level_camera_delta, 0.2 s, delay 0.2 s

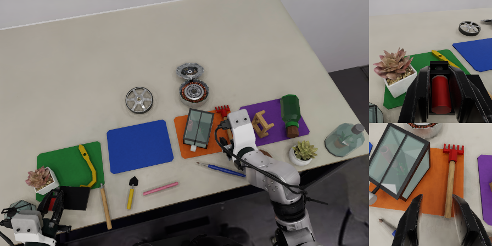R 119 648 313, -25 61 75, 95 0 31, 36. L -304 629 152, 5 16 99, 100 0 -5, 20. Camera 712, 0 88 48, 100 0 0

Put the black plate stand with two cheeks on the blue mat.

R481485464502484501508 L545491529498516501480
